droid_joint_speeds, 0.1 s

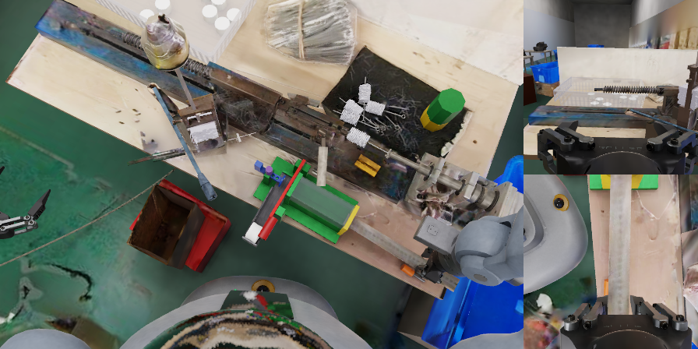R joints -119 -49 19 125 77 -10 10, 208 -345 74, 0 1 -100, 89 -46 0, 30. L joints 92 -78 -89 -101 -21 6 74, 304 457 229, 90 -36 -24, -37 -93 0, 103. Camera 116 -6 1044, 27 2 -96, 7 -100 0

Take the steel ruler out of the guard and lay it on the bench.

[0.04, 0.19, -0.06, -0.07, -0.12, -0.08, -0.07, 0.81, 0.00, 0.00, 0.00, 0.00, 0.00, 0.00, 0.00, 0.00]
